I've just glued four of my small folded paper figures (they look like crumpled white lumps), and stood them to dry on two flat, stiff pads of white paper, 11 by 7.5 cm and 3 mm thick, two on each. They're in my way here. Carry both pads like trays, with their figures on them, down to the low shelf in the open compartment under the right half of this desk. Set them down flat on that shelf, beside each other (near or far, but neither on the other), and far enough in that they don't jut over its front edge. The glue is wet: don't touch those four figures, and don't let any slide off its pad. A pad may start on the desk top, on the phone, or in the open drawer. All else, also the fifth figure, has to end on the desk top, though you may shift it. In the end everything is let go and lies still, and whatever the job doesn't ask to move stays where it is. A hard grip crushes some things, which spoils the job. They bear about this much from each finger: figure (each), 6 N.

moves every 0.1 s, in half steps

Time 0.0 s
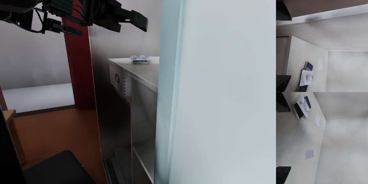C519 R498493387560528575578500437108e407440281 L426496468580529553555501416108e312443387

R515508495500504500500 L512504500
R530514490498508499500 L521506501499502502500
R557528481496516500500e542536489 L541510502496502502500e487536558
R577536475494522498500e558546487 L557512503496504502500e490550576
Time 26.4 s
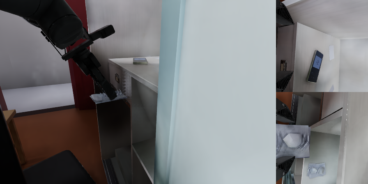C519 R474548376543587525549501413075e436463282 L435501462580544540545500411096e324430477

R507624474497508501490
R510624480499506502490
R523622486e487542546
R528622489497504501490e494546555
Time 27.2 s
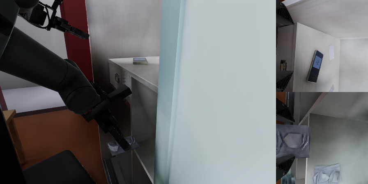C519 R488599372543588521544500410075e439480304 L435501462580544540545500411096e324430477

R600576533501506498490
R606568531e575538588
R609556538501504498490e583530590
R614548541499502497490
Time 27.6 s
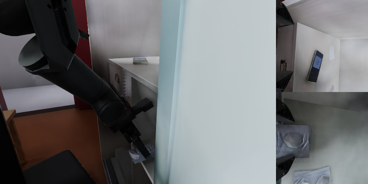C519 R508613378544588520541500409075e452488320 L435501462580544540545500411096e324430477

R593534536
R572522532500504500490
R548514518
R535508515
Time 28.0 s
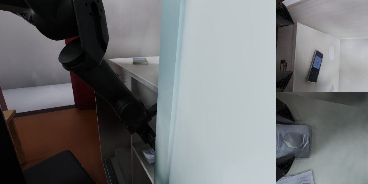C519 R521617383545587519539500408075e461489335 L435501462580544540545500411096e324430477

R521506508
R513504506
R505502503
hold
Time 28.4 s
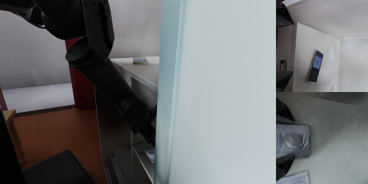C519 R523618383545587519539500408074e463489338 L435501462580544540545500411096e324430477

hold
hold
R499506502
R499510502
R499508502
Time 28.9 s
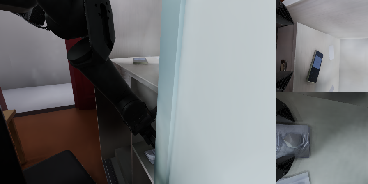C519 R523619384545587519539500408074e464489340 L435501462580544540545500411096e324430477

R499504502
R499504502
R500504500
R500500500
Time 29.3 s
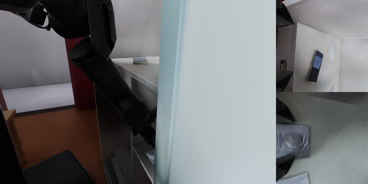C519 R524619384545587519539500408075e464489342 L435501462580544540545500411096e324430477

R500500500
hold
hold
hold
hold
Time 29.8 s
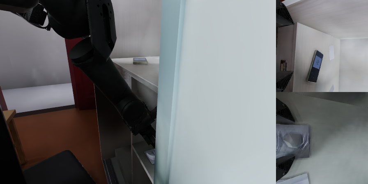C519 R523619384545587519539500408074e464489342 L435501462580544540545500411096e324430477

R501500498500500500519
R501500498500500500519
R501498498500500500519
R498498499500500500511
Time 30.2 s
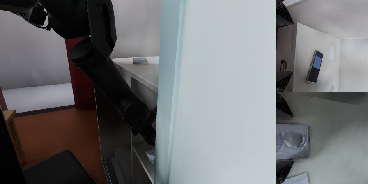C519 R524619384545587519539500408093e464489341 L435501462580544540545500411096e324430477

R497490498500500500505
R492484495
R479466492
R465452485e481494403
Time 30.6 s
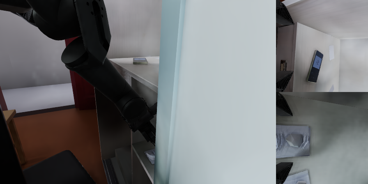C519 R522614383545587519538500407096e461489331 L435501462580544540545500411096e324430477

R438450475e472488395
R416456468
R398468464
R400472460
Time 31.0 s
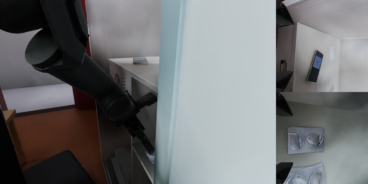C519 R507605377545587519539500408096e454486314 L435501462580544540545500411096e324430477

R414478467
R429484474
R456488484
R470492491
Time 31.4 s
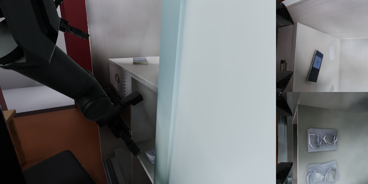C519 R495603372544588519539500408096e447483306 L435501462580544540545500411096e324430477

R488494497
R493498500
hold
hold
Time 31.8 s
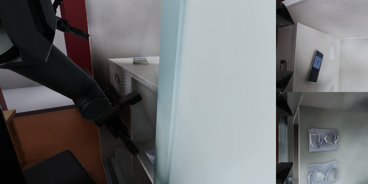C519 R495602372545587519539500408096e447483306 L435501462580544540545500411096e324430477

hold
hold
hold
hold
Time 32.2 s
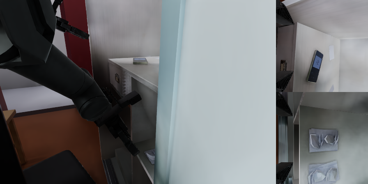C519 R494602372544588519539500408096e447482306 L435501462580544540545500411096e324430477

hold
hold
hold
hold
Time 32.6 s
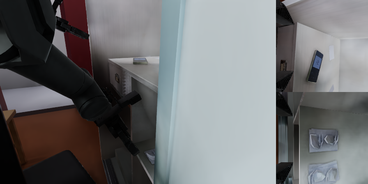C519 R494602372545587519539500408096e447482306 L435501462580544540545500411096e324430477

hold
hold
hold
hold
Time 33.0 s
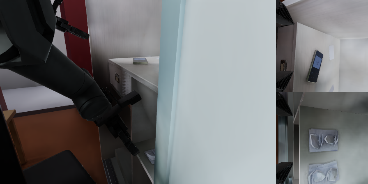C519 R494602372545587519539500408096e447482306 L435501462580544540545500411096e324430477

done
